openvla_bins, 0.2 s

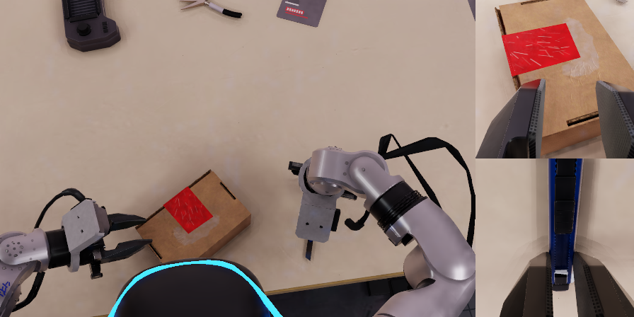R 134 49 824, 7 21 98, -98 -19 11, 13. L -139 106 711, 86 -11 50, 34 86 -39, 29. Camera 791, -1 -40 -92

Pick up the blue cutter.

128 128 128 127 128 128 87 128 128 128 128 128 128 93
